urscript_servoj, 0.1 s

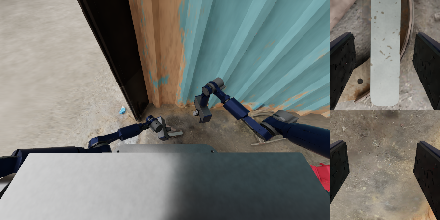R joints -51 79 47 -70 24 98 -68, 504 -251 203, 3 -15 -99, 98 20 0, 50. L joints -108 -112 144 -37 -16 46 32, 442 -27 52, 6 -38 -92, -98 -17 1, 45. Torso joints 20. Base. Camera 120 0 919, 53 0 -85, 0 -100 0
servoj([-0.8916, 1.3836, 0.8262, -1.2172, 0.4183, 1.7086, -1.1866]) # right
rq_move(105) # right
servoj([-1.8893, -1.9550, 2.5074, -0.6493, -0.2748, 0.7999, 0.5563]) # left
rq_move(122) # left
set_torso([0.020])
set_base([0.000, 0.000, 0.0000])

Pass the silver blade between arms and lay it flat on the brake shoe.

rq_move(107) # right
servoj([-1.8566, -1.9008, 2.5368, -0.8507, -0.2485, 0.9253, 0.4971]) # left
rq_move(28) # left
set_base([0.000, 0.000, -0.0001])
